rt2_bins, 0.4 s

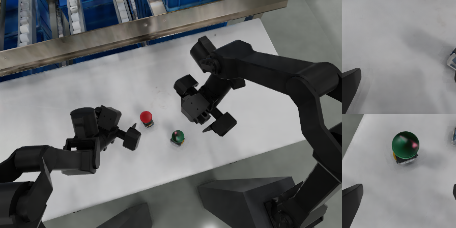R 298 -118 139, -19 35 -92, 91 41 -3, 86. L 381 96 43, 52 -47 -72, -66 -75 1, 86. Camera 148 4 746, 28 -9 -95, -28 -96 1

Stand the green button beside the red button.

0 124 140 114 128 129 126 0 128 128 128 128 128 128 0
